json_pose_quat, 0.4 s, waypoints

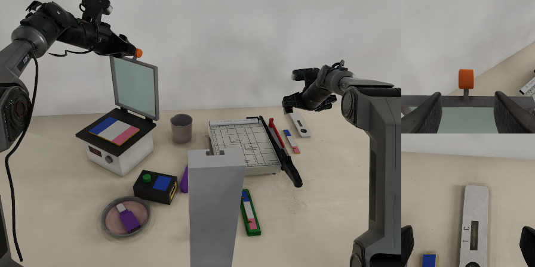R 589 -380 39, 58 -1 -81, 2 -100 3, 96. L 555 151 280, 68 -50 -54, -59 -81 0, 45. Camera -227 20 603, 78 -7 -62, -9 -100 0
{"right": {"position": [0.589, -0.380, 0.039], "rotation": [0.009, 0.952, 0.016, 0.307], "gripper": 0.096}, "left": {"position": [0.555, 0.151, 0.280], "rotation": [0.151, 0.834, -0.273, 0.456], "gripper": 0.045}}

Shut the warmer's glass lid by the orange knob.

{"right": {"position": [0.599, -0.394, 0.049], "rotation": [0.002, 0.944, -0.016, 0.329]}}
